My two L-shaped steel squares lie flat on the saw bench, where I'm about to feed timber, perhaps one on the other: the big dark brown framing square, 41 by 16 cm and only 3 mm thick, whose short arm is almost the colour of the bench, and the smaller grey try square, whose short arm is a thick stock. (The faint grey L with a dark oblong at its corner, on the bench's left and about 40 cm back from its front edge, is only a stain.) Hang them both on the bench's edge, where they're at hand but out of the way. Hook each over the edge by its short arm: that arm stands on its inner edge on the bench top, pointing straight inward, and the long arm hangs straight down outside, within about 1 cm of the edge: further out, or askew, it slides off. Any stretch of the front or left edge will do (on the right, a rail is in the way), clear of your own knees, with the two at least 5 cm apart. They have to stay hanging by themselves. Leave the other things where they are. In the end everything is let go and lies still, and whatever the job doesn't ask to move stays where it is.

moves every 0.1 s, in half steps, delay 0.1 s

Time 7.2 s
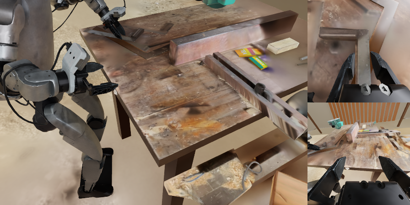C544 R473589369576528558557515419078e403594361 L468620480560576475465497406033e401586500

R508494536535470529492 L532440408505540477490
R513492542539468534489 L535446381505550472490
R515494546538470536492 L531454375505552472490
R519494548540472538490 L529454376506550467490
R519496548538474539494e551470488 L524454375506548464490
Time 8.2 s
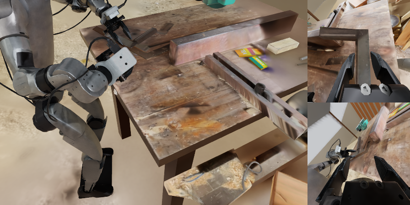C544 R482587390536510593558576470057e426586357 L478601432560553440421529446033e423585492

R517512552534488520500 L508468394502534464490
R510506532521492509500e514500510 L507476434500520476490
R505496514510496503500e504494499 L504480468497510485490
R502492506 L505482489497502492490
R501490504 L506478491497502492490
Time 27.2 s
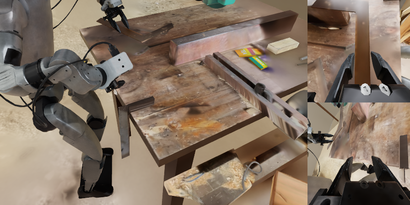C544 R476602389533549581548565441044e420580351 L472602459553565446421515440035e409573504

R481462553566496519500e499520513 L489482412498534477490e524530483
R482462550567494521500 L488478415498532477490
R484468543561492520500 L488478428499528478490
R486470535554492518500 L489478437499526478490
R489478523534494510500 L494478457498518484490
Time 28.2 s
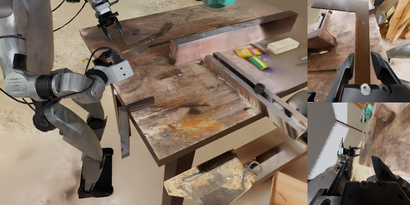C544 R472594401525504597534593488044e421586355 L468600439546558433411526461035e415579501

R497494507 L503486490497504492490
R498496504 L503488493498502494490
L502492496
L502496499
hold
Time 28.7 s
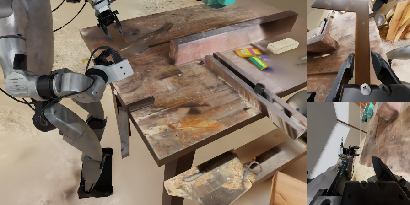C544 R471593402524502597534594490044e421587356 L469599438547556431412528463035e415579501

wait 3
R504500517497500500500
R507498534
R512496551496502498500
R516494557
R515494556e513510518
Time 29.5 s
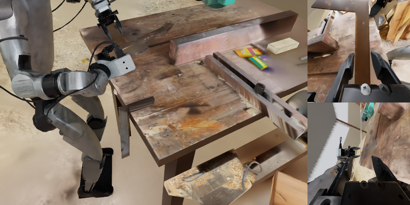C544 R473593409524503597534593489044e422590359 L469598438547555431412529463035e415579501

R513494550e513504511
R509498540
R507496534
R506498518498500501460
R503500508497500500460
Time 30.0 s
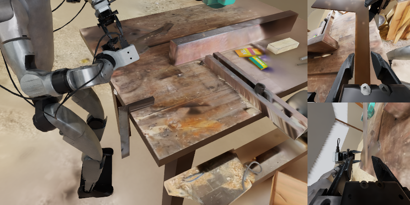C544 R475592418524504597534593488037e425592363 L469598438547555431412529463035e415579501

R502500503500500500470
R501502502500500500490
R497498502
R497498502
R497498502
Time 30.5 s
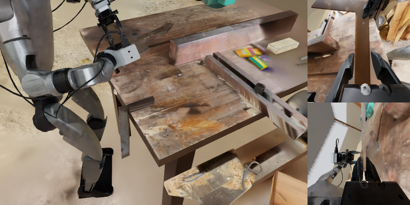C544 R475592418525505597534593486003e425592363 L469598438547555431412529463036e415579501

R497498502
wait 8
L500500500500500500524
L500500500500500500524
L500502500501500502520
R511496495500506497498 L497504500
R511496495500506497498 L496504501
R508496494 L496504501
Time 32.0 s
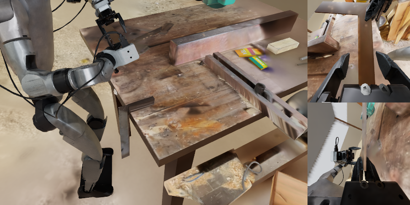C544 R474593419523505597534593488002e425592363 L469598438548554431412530462058e415579501

R505496497 L494504499
R503498498 L484486519
L471470538
R482500496500494500498 L471462543
R463500490503488500498 L482460533498500497500
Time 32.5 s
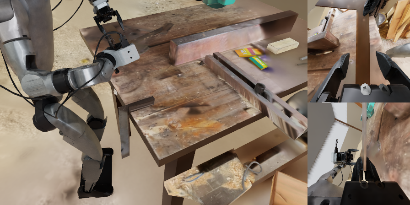C544 R475592419524505597534593487002e424592363 L466596443547557433412528462058e411576503

R422502480506476501498 L503468528499498496500
R396504471506468501498 L514478527502494496500
R395512457485470496498 L523484533506490498500
R407516446467476489498e445440436 L527486542509488499500
R445524444451488486498e457432440 L524488540509488499500
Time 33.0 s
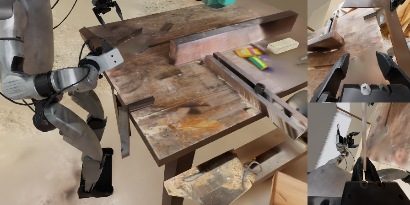C544 R457593411507507600536593491002e416588356 L467591449550557435413532461058e407571505

R476530449446498482498 L521490536506488498500
R500534456447508481498 L518490532506490498500
R511544453440512481498 L517492530506490498500
R516556450437514481498e481466484 L514494522505492497500
R516562450438516483498e479472488 L510496515503494498500
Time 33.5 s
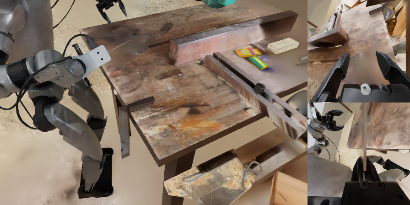C544 R452601401510546588547576455002e409578347 L469589454554559440416534458058e407568506

R515568452440516479498 L508496511503496498500
R519570457443516475498 L507498510
R525572455440518471498 L505500511
R530572456441520469498 L505500511
R535562463443518469498 L505500507
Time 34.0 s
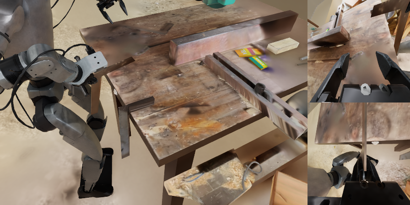C544 R455615393528574561551542425002e405577347 L470589455555560441416535457058e407568506

R540552466446518470498 L502498503
R538538470453516475498
R535530473458514479498
R520520476471510487498
R509514479481508494498
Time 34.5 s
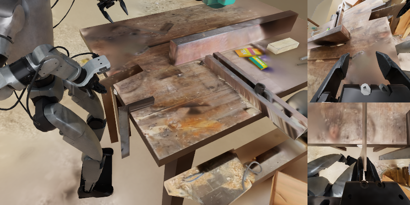C544 R462623389547582534548508413002e406583350 L471589456555560442417535457058e407568506

R504508482488506497498
R506506484490504497498
R504506485493504497498
R505506487493504497498
R507504485493504497498
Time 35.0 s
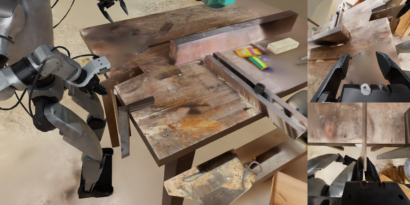C544 R463624388548582530548504412002e407584351 L471589456555560442417535457058e407568506

R505502489
R501502494
hold
hold
hold
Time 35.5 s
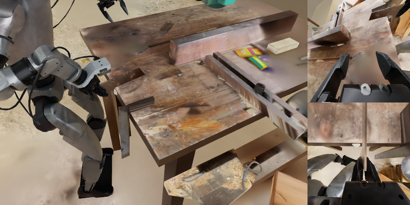C544 R463625387549582528547502411002e407584351 L471589456555560442417535457058e407568506

hold
R504500502
R511500505
R512500506
R510502510
R508502511
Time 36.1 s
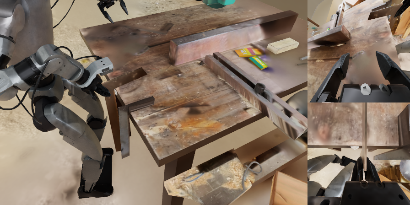C544 R465624387550582527546500411002e408584351 L471589456555560442417535457058e407568506

R507500510
R506500508
R504502509
R508500511
R510500510
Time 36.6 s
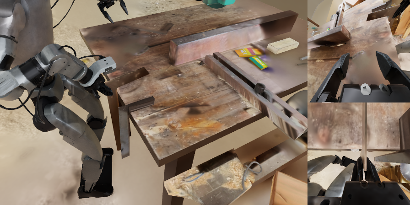C544 R467625388550583527546501411002e411585352 L471589456555560442417535457058e407568506

R500500500500500500498
R500500500500500500498
hold
R503498500
R503502500
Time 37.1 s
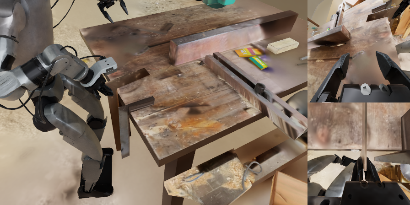C544 R467625388549583526546501411002e412585352 L471589456555560442417535457058e407568506

R503506500
R503508500
R501508502
R501510502
R501510502
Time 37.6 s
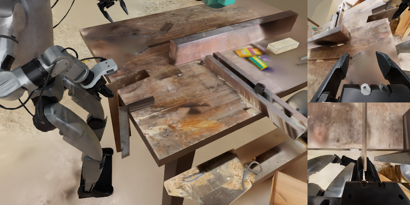C544 R467627388548584526546500411002e411585352 L471589456555560442417535457058e407568506

R502510503
R501510502
R501510502503500498498
R501510502
R502510503
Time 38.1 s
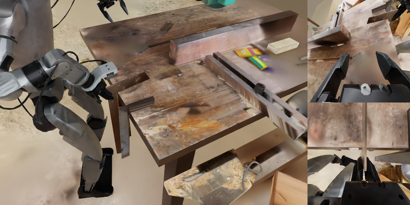C544 R467629388549583526546501411002e410585352 L471589456555560442417535457058e407568506

R500500500
R500500500
R497500500
R499500498
R500500500500500500526
R499500498500500500526
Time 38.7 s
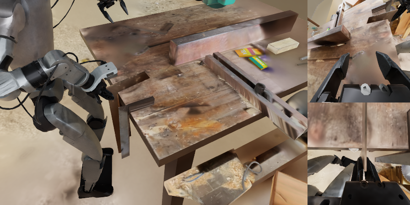C544 R468629388550582527547501412006e410585352 L471589456555560442417535457058e407568506

R496500498498500501517
R496502498
R497502500
hold
hold
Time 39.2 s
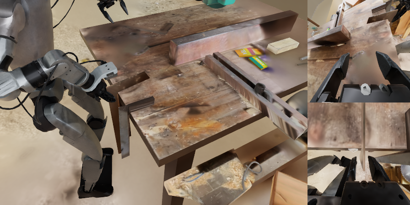C544 R468629388550582526547500412026e410585352 L471589456555560442417535457058e407568506

R488474497
R476448490
R470430485
R468426483
R468426483
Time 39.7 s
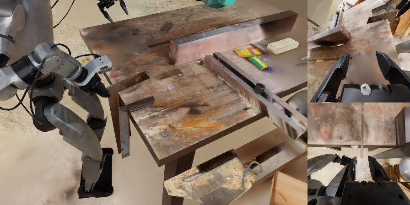C544 R464621386550583526547500411026e408582350 L471589456555560442417535457058e407568506

R467426484e477428467
R480452492e483444476
R497474502
R506490505506502498500
R502498499
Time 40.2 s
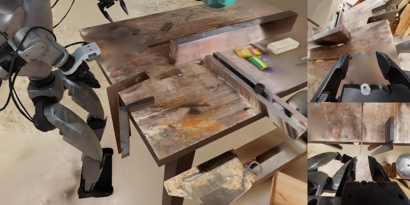C544 R459610384549583527548500412026e405573345 L471589456555560442417535457058e407568506

hold
R502500496
hold
hold
hold
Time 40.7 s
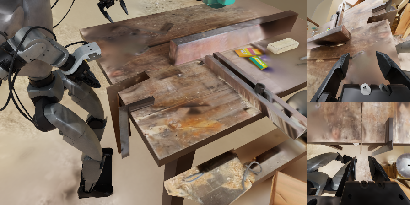C544 R459610383550582527547501412026e405573345 L471589456555560442417535457058e407568506

hold
hold
hold
hold
hold
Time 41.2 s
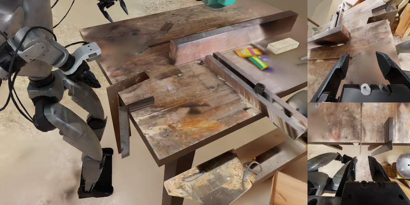C544 R459610383550582527547501412026e405572345 L471589456555560442417535457058e407568506

hold
hold
hold
hold
hold
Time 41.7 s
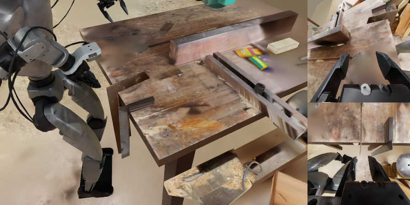C544 R459610383550582527547501412026e405572345 L471589456555560442417535457058e407568506

hold
hold
hold
hold
hold
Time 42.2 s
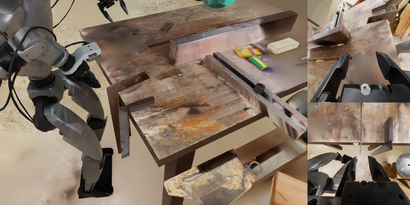C544 R459610383550582527547501412026e405572345 L471589456555560442417535457058e407568506

done
